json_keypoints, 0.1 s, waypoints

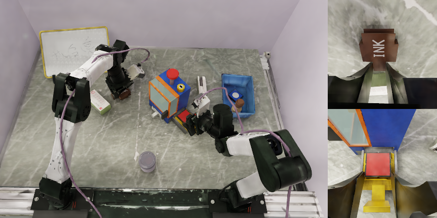R 313 -148 53, 68 60 -42, 66 -75 0, 52. L 451 168 26, 7 -12 -99, -86 -52 0, 24. Camera -175 -14 938, 52 -3 -86, 1 -100 4
{"right": {"points": [230.8, -219.4, 103.9, 289.2, -120.8, 53.4, 336.5, -174.8, 53.5]}, "left": {"points": [442.2, 182.7, 144.3, 432.3, 156.6, 25.5, 469.7, 179.1, 25.5]}}

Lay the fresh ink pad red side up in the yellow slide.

{"right": {"points": [231.4, -219.0, 105.2, 292.9, -124.7, 53.4, 333.4, -171.3, 53.5]}, "left": {"points": [442.5, 182.3, 145.1, 437.2, 160.2, 26.2, 464.2, 176.1, 26.2]}}
